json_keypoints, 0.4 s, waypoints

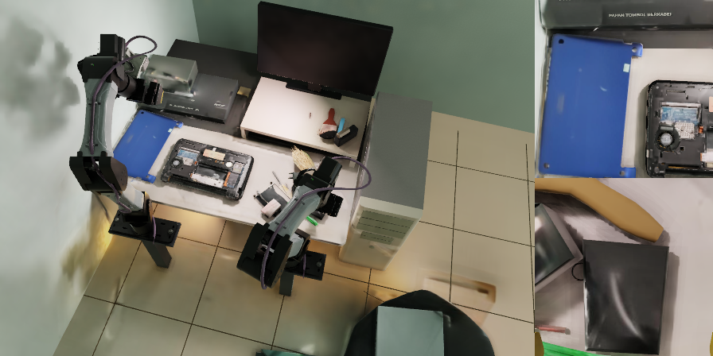R 177 -284 69, 36 -9 -93, -19 -98 2, 77. L 275 276 306, 47 -1 -88, 1 -100 1, 94. Camera -473 -274 1284, 49 12 -86, 23 -97 0
{"right": {"points": [133.7, -273.2, 180.1, 186.0, -236.4, 67.4, 167.6, -332.0, 69.8]}, "left": {"points": [218.6, 276.7, 411.7, 275.4, 218.8, 306.4, 274.6, 333.1, 305.2]}}

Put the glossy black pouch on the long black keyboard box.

{"right": {"points": [133.1, -275.9, 164.3, 193.8, -240.1, 55.5, 170.9, -335.3, 55.5]}, "left": {"points": [218.6, 276.7, 411.8, 275.5, 218.7, 306.5, 274.6, 333.1, 305.2]}}
